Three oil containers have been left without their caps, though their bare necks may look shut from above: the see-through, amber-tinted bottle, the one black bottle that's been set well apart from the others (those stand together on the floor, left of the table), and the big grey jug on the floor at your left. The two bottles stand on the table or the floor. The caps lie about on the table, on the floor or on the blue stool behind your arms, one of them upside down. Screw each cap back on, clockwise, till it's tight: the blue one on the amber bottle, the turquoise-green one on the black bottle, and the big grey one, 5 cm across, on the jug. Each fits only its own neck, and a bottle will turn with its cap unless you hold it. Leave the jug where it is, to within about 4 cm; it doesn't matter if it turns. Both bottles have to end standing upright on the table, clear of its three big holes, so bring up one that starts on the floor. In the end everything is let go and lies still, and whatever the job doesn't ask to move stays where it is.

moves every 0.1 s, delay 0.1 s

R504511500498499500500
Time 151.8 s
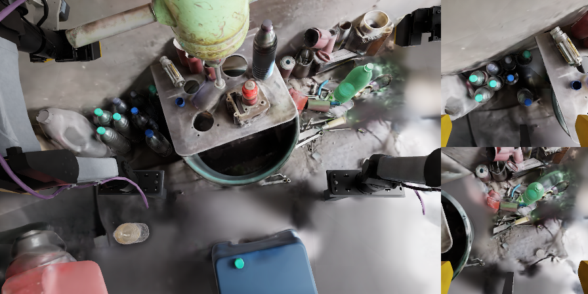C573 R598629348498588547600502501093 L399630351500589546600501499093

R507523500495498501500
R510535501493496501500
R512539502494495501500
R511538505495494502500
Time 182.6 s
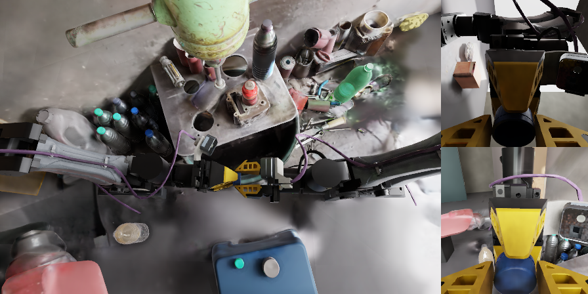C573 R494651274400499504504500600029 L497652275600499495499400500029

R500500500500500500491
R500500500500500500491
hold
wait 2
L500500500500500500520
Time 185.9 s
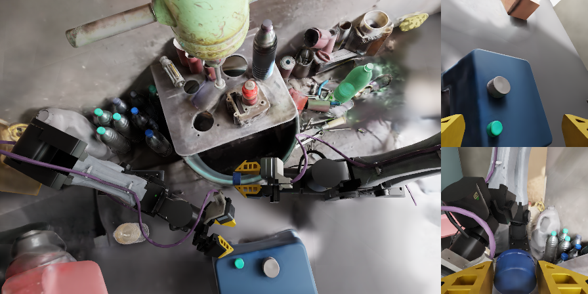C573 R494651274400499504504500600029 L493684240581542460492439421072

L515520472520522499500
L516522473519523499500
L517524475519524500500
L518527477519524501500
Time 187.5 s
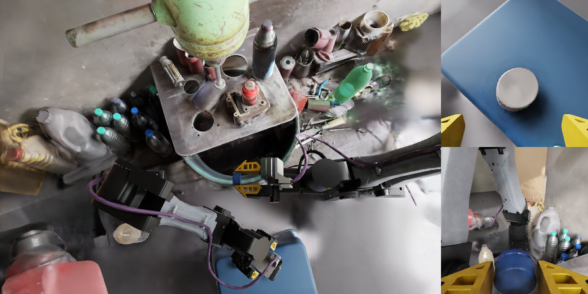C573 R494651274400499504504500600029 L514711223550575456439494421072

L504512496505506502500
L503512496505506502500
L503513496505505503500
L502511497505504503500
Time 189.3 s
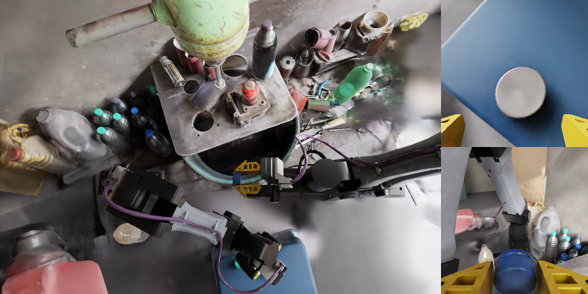C573 R494651274400499504504500600029 L516717222544580459433499426072

L506513488499485500500
L508508492498486499500
L512504495497488497500
L516500496497489496500
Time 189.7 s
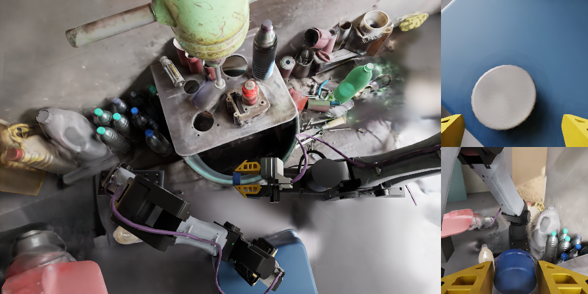C573 R494651274400499504504500600029 L515723218544583465440498420072

L517499495497491495500
L514498495497493496500
L512499495497494496500
L512500495497495496500
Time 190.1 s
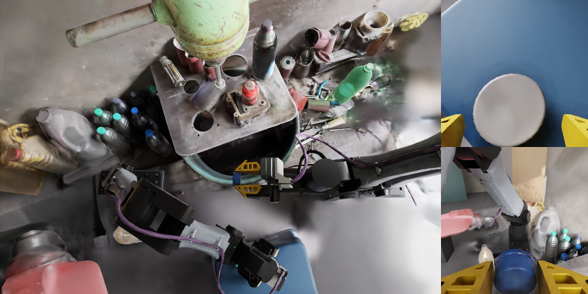C573 R494651274400499504504500600029 L517724218547582468446499416072

L511499495497496496500
L510499495497497496500
L510497495497497496500
L510496496497498496500
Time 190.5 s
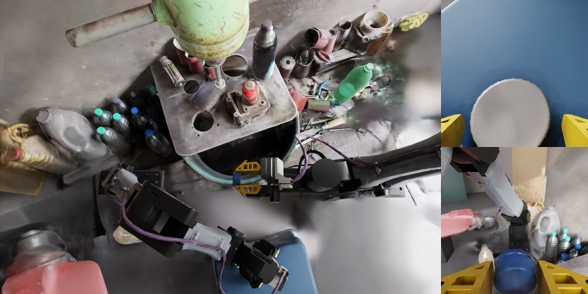C573 R494651274400499504504500600029 L518726217548582469447499415072

L509495496497498496500
L508494497497498496500
L508494497497498496500
L508494497497498496500
L507495497497498497500
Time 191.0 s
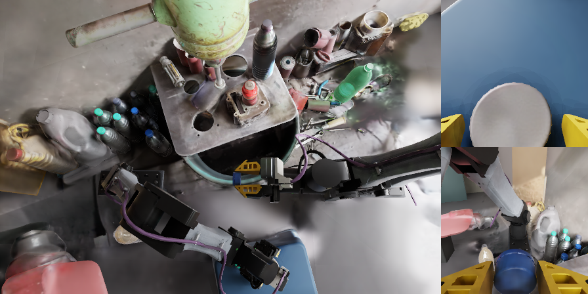C573 R494651274400499504504500600029 L519726217548582469448499415072

L506496498498498497500
L504497499
L503498499
hold
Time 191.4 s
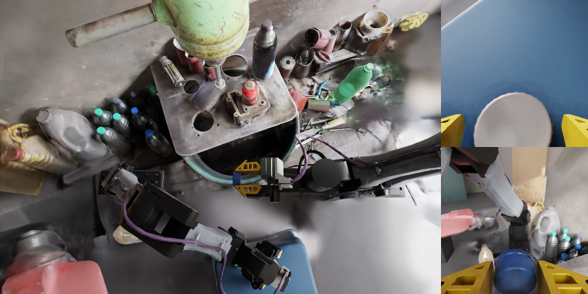C573 R494651274400499504504500600029 L520725216551580469449499414072

hold
hold
L499500500500501500491
L500500500500500500491
L499500500500500500482
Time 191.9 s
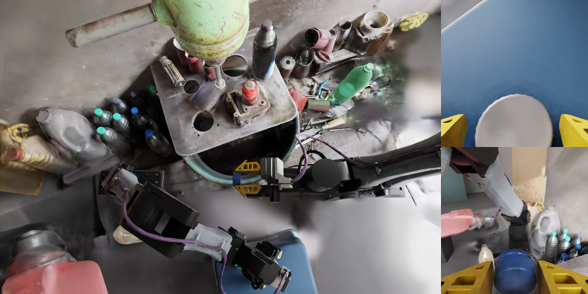C573 R494651274400499504504500600029 L521725216552580469449499414068

L499500500500501500482
L499500500500500500482
L499500500500500500482
L499500500500500500491
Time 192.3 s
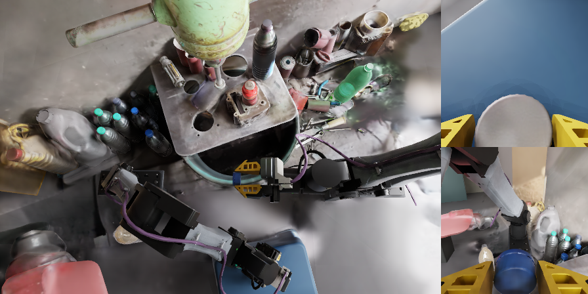C573 R494651274400499504504500600029 L521725216552580469449499414056

L499500500500500500491
L499500500500500501491
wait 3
L495491502
L491483504501500502490
L481473508502500503490
L471464512503501504490
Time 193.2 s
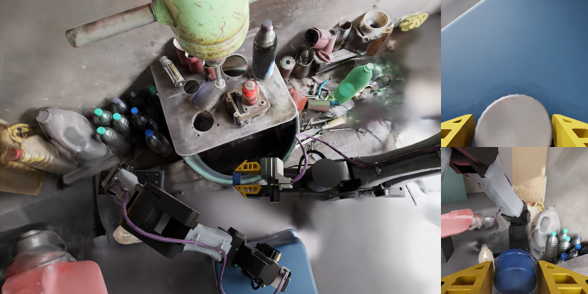C573 R494651274400499504504500600029 L520725216551580469449499414056

L470460512503501504490
L469461514503500503490
L465467519503499504490
L457474524505499506490
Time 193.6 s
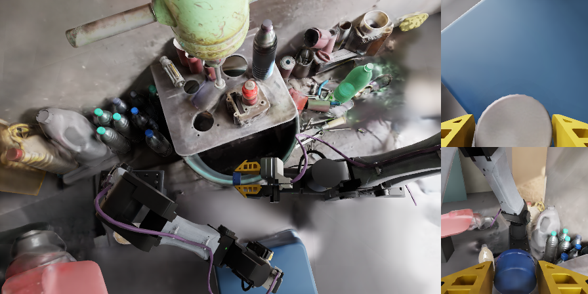C573 R494651274400499504504500600029 L512715218549582469448499414056

L467481520505499506490
L468480521504499505490
L466480524504498505490
L457480530505498506490
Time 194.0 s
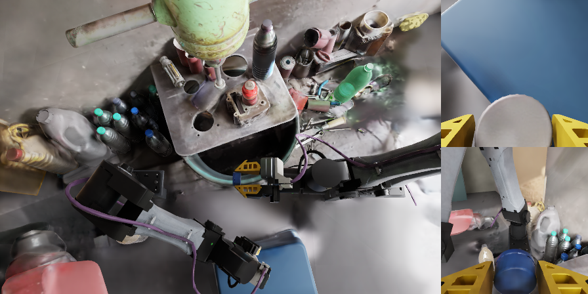C573 R494651274400499504504500600029 L504710222546584471448499414056

L467481523504498504490
R502500499501500499490 L468483525504498504490
R505500499 L466486529505497505490
R507500499502499499490 L459486537506496506490
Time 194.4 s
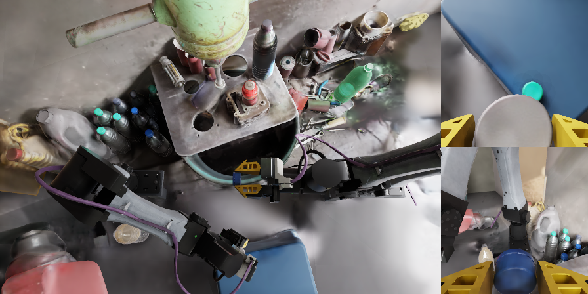C573 R494651274400499504504500600029 L494705228543587474450499414056

R507500499 L468488530505496505490
R508503498503498497490 L470488532504495504490
R509508498505498495490 L468491536504494505490
R510510497506497494490 L462491544505493506490
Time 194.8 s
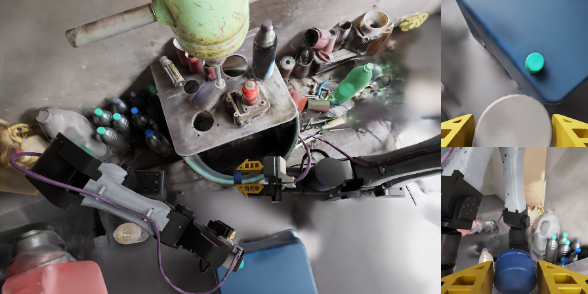C573 R495648274400496504504500600029 L485701234541588477452500412056

R509511497505497494490 L471492537504494505490
R509514497506497492490 L474492538504492504490
R510516497507496491490 L472495542504491505490
R510516497508496491490 L466495549504489506490
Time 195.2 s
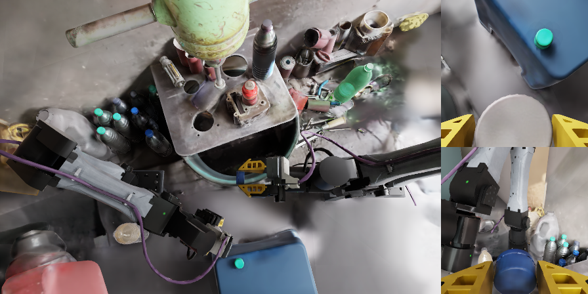C573 R496647274400497502503496600029 L478697242541589480456500410056

R509515497507496492490 L472496541504490505490
R507517496508495490490 L474497540503489505490
R507517495510494490490 L473499543503487505490
R507515495511493490490 L470498550503484505490
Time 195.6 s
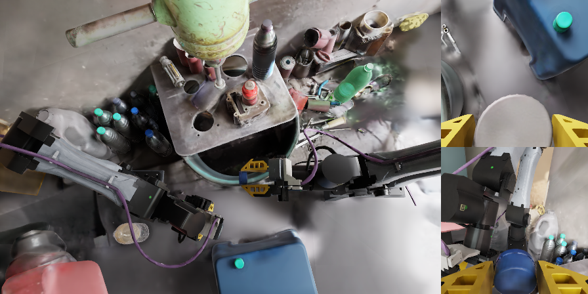C573 R498647274400499500500492600029 L473695251542590484464500407056

R506511494512492490490 L470495552502482504490
R505509494513492490490 L472495552501481504490
R504506494512492491490 L473499545501483505490
R505506493513492491490 L473500543501482506490
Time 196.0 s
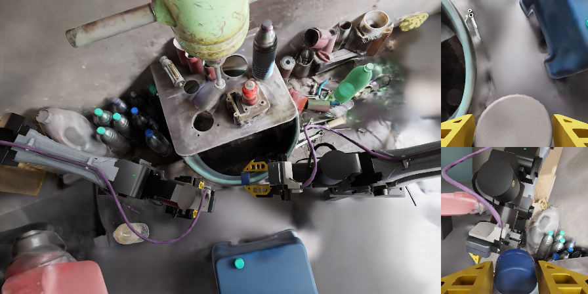C573 R499649274400506496495482598029 L468691265545589491482499402056

R506507493514491490490 L472500542500481506490
R506507494511492491490 L475501533500485506490
R506506494512491491490 L475500533498483505490
R507507493513491490490 L474499533497482505490
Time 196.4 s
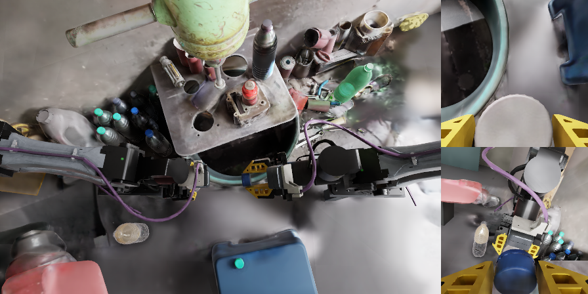C573 R500649273401512491488472595029 L465688278546589501503499400056

R508506493515490489490 L474496539497477504490
R509505493515489489490 L474493536496477503490
R509506493515488488490 L475492532495478502490
R510509493515488487490 L476489531495477501490
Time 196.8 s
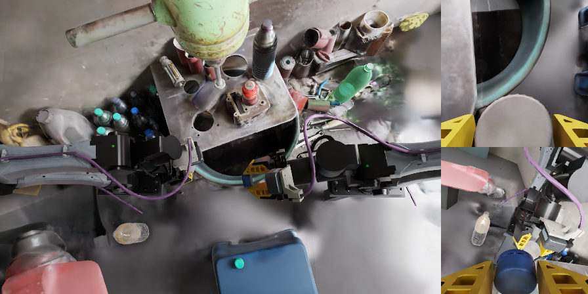C573 R500648272403520486479460589029 L458686292543589513530499405056

R511510492515488487490 L478487529495478500490
R512510492515487487490 L478487527495478499490
R512510493515487487490 L476489526494478499490
R512509493515487487490 L475490524494478499490
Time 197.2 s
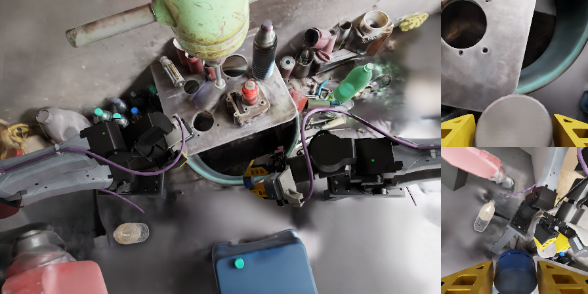C573 R501648271406530482469451581029 L453684303539590521552497415056

R513510493515487487490 L475491522494478499490
R513513493514487486490 L475492521495478499490
R513516493514487484490 L473495519495478499490
R514517493513487484490 L472496518494477499490
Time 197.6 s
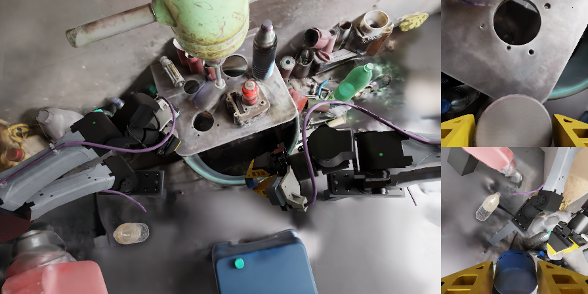C573 R503646271411539478457441568029 L444682315532590530576495435056

R515516493513487484490 L470498517494477499490
R516516494513487484490 L470499516494477499490
R516515494513487484490 L469501514494477500490
R516515494513487484490 L469501512495478500490
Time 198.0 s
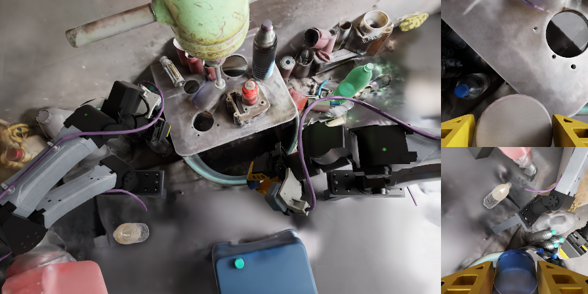C573 R504646270417550476446436555029 L434682323522591535591494459056

R518515494512487484490 L468501511496477499490
R518515494512487484490 L466501511497476499490
R519515494512487484490 L465501511497476500490
R519515494512487483490 L464502511498476500490
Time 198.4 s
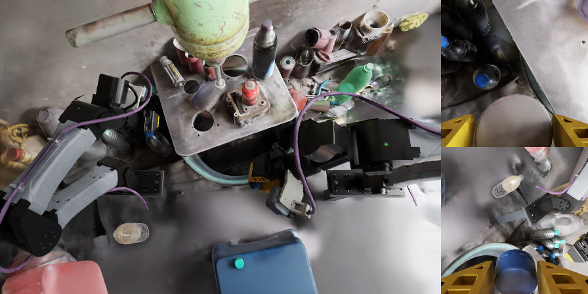C573 R505646270423559476437435542029 L425683327513592537598493481056

R520515496512487483490 L463501511499476500490
R521514496513487483490 L462499512501475501490
R522515496513487483490 L460499512502475502490
R522514496513487483490 L459498512503475503490
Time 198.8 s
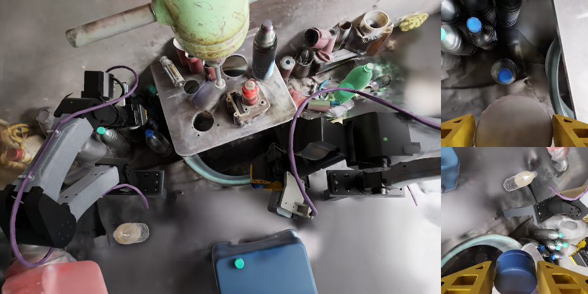C573 R507645270432569476427437526029 L411686330502594534599493512056

R523514496513487482490 L456497511503474503490
R523514497514487482490 L455497510504474504490
R524514497514487482490 L453495510504474505490
R525514498514487481490 L452494510505474505490
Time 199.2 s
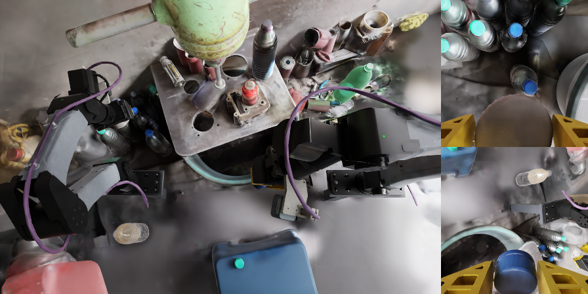C573 R508645270441577478420441510029 L398687332491594532592496538056

R526514498513487481490 L450492510505475506490
R526513499513487481490 L449492509506475507490
R525514499510490483490 L463491507505482506490
R525513499510490484490 L463491507505483506490
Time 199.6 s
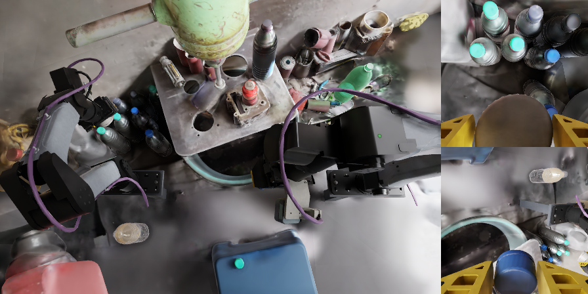C573 R510644270450585482415448494029 L384688334479593530579499561056

R526513499510490483490 L459490507506481507490
R524512499509491484490 L462490505505483506490
R524511499509491484490 L459490505505482507490
R525511500509491483490 L456489506506482508490
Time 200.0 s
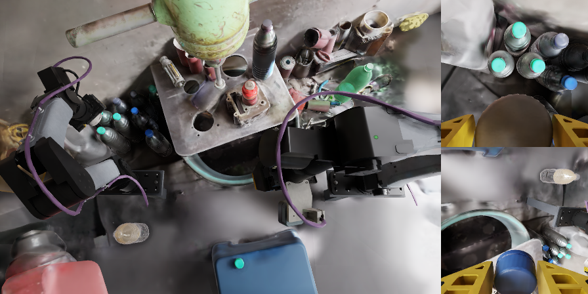C573 R511644270456589486413454484029 L374688335470591528568500573056

R525510500509491484490 L458490506505483508490
R525510500509490483490 L455489506505482509490
R526510500509490483490 L453488506506482509490
R526510500509490483490 L453488505506482509490
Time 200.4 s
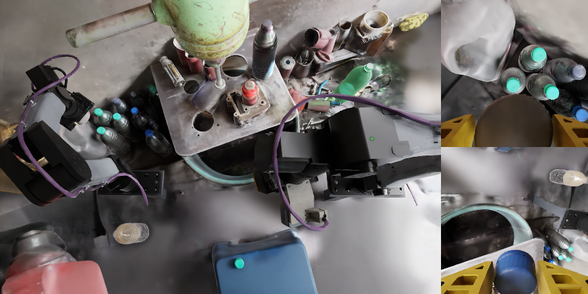C573 R512644270462592490411461475029 L363687336462589524555501583056

R527510500509491483490 L452488504506482510490
R527509501509491483490 L454488504506483510490
R526509501508492484490 L456489504506484510490
R525509501507493485490 L464489502505487509490
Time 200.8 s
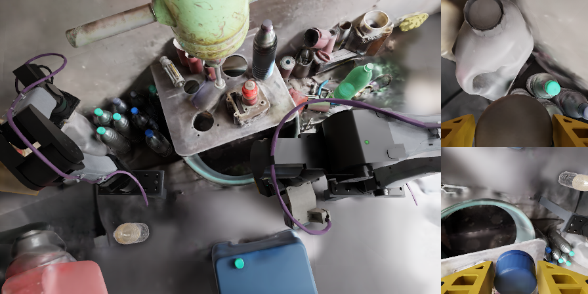C573 R513644270468594493412467467029 L350687337452586520541502591056

R525509501507493485490 L469489501504489508490
R525509501506494485490 L472489500504490507490
R524509501506494486490 L473489500503491507490
R524509501505495486490 L476490499503492506490
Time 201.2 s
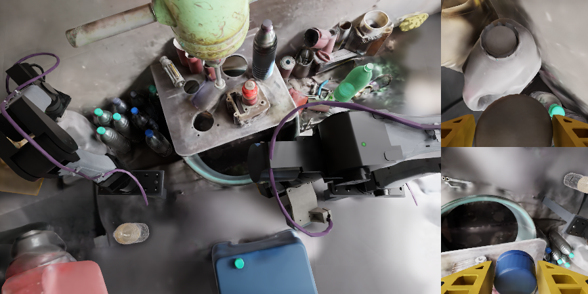C573 R514643271471596496412472462029 L343687338447583518532501595056

R523508500505495487490 L480491499502493505490
R523508500504495487490 L481491498502493505490
R523508500504495487490 L482491498502493505490
R523508500504496487490 L482492497502493505490
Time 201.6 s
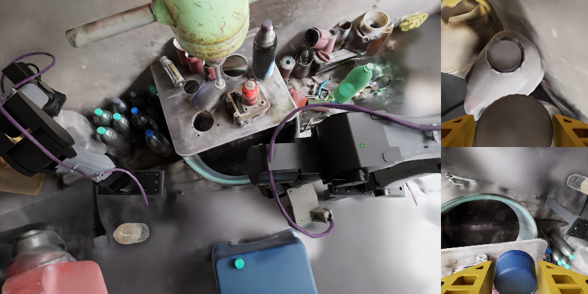C573 R514643271473596497412474459029 L339687338444581516528500596056

R522508500504496487490 L483492497502494505490
R521507501504497489490 L485492497501495504490
R518505502503498491490 L488491497501496504490
R514503502502499494490 L490491497501496504490
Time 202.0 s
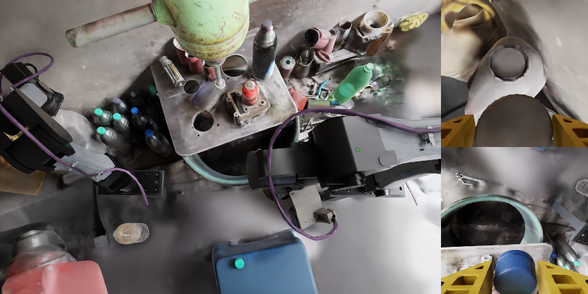C573 R517645271479598499412481456029 L336687338442580515525500597056

R509502501501500496490 L491492496501497503490
R505501500 L491492496501497503490
R502501500 L492492496501497503490
L493493497501497503490
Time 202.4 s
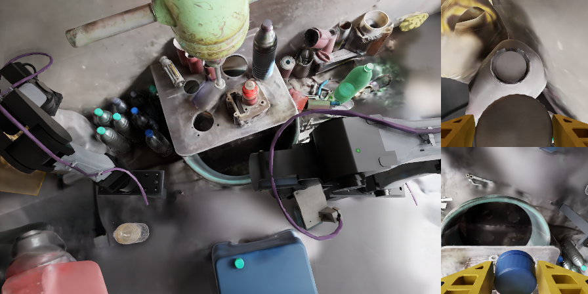C573 R520645271483599501412486455029 L335686338441580514524500597056

L495494499
L497495499
L499496500
L500497500
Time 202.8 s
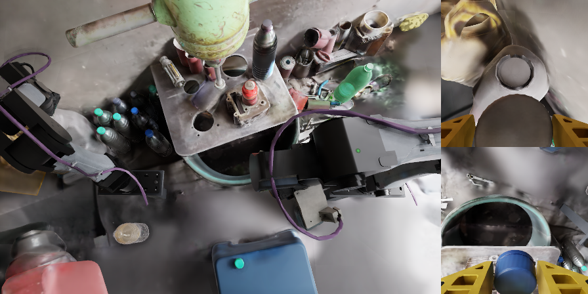C573 R520645271484599501412486455029 L334685338440579513522500598056

L500498500
L500498500
L500498500
L500498500
L500498500
L500498500
L500498500
L501498500
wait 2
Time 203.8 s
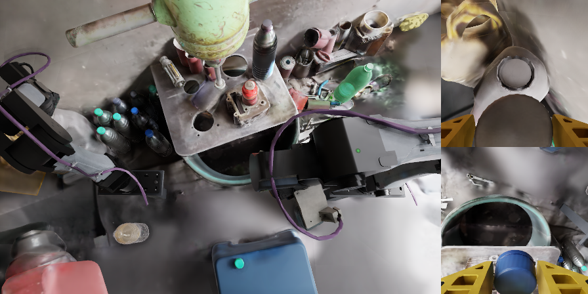C573 R520645271484599501412486455029 L334685337439578513522500598056

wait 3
L495502502
L488503504
L478504507
L470508511
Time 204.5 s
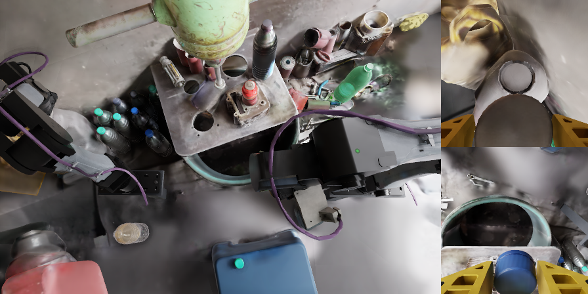C573 R520645271484599501412486455029 L333684337438578514521499598056

L472516512498503498490
L478520512497504497490
L488521510498505496490
L493521509498505497490
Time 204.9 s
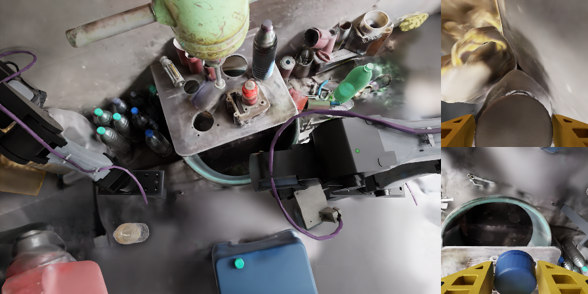C573 R520646271484599501412486455029 L323684338436576512518500598056

L498522507499505497490
L499523506499504497490
L501526505499504496490
L503529503498503496490
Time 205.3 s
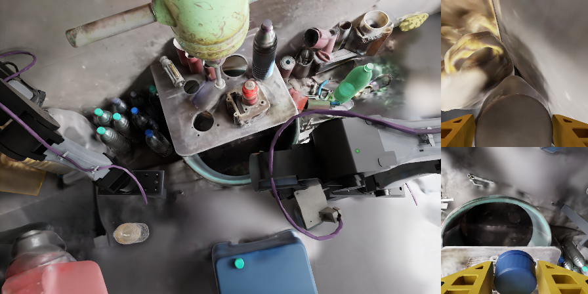C573 R520646271484599501412486455029 L320685340436575513519499598056

L504532502497503495490
L506535500497503495490
L506537499496503494490
L506537499496503494490
